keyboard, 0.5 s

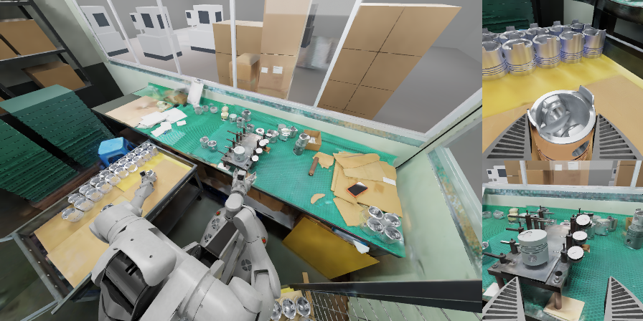R 26 742 538, 19 41 89, 98 0 -21, 113. L -842 1084 744, -49 55 68, 81 0 59, 88. Camera 1157, 0 76 65, 100 0 0

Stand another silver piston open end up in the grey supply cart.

L> x41
